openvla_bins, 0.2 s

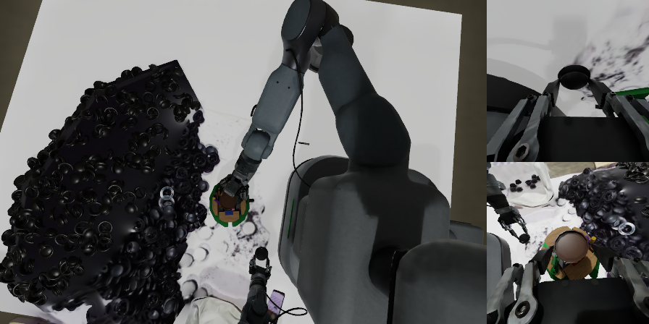R -59 149 931, -36 68 63, -85 -52 8, 76. L 85 439 1094, 15 -36 92, -95 -31 3, 53. Camera 1187, 0 -12 -99

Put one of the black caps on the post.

129 126 127 128 128 128 192 122 117 112 127 128 129 33
